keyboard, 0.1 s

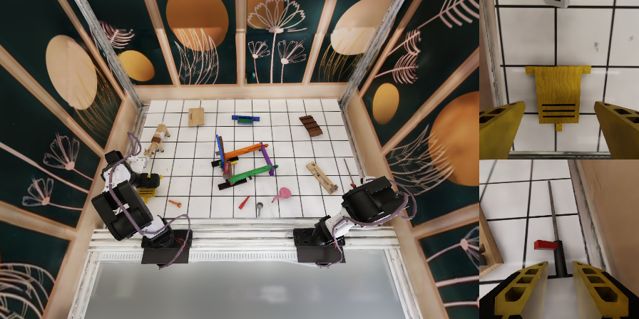R 510 938 376, 6 72 70, 100 -1 -7, 31. L -431 894 410, 0 95 30, 100 -1 1, 93. Camera 951, -1 86 51, 100 1 0

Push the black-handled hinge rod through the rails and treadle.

R> x31
